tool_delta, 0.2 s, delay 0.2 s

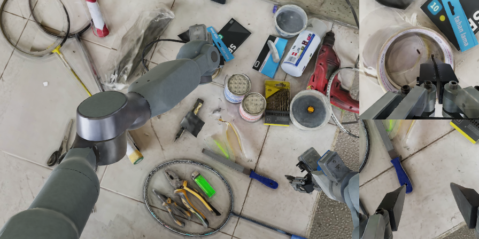R 300 1330 205, -31 90 31, 74 3 67, 56. L 93 1424 534, 17 93 32, 98 -20 7, 2. Camera 1452, 0 97 25, 100 0 0

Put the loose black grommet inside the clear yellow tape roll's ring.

R500500500500500500501 L500496510501500501498
